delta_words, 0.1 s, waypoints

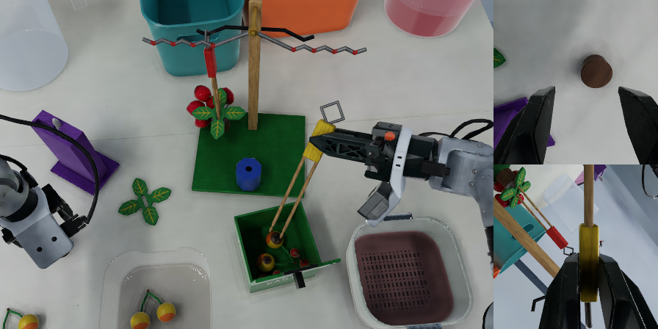R 91 467 273, -90 25 36, -43 -64 -63, 12. L -283 611 200, 3 100 -3, -77 1 -64, 49. Camera 682, 0 89 45, 100 0 0

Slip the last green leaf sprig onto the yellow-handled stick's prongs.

R right 15 down 4 away 8 tipnear 9 cw 6 tipleft 5 close 12 L right 17 up 5 away 12 ccw 11 tipright 2 open 1
